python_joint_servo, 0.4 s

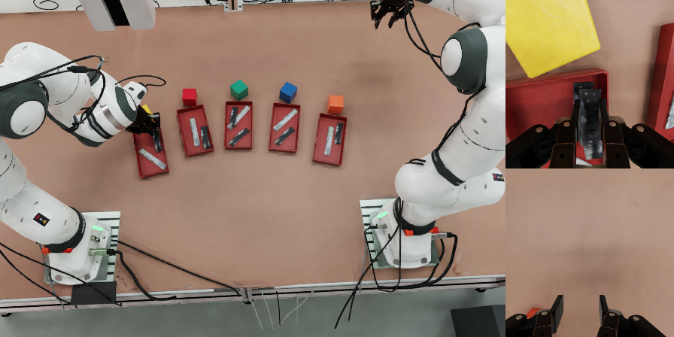R joints -5 14 6 -105 -2 118 2, 621 -515 249, 0 0 -100, -1 -100 0, 44. L joints -33 11 0 -151 -60 165 16, 370 303 31, 3 -27 -96, 15 -95 27, 21. Camera -308 -25 1214, 40 -2 -92, -5 -100 0
right.servo_j([-0.080, 0.236, 0.100, -1.825, -0.038, 2.067, 0.042])
right.gripper.move(0.044)
left.servo_j([-0.570, 0.196, 0.008, -2.643, -1.050, 2.887, 0.288])
left.gripper.move(0.021)

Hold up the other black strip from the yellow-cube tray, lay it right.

right.gripper.move(0.045)
left.servo_j([-0.564, 0.214, -0.013, -2.642, -1.131, 2.922, 0.353])
left.gripper.move(0.000)
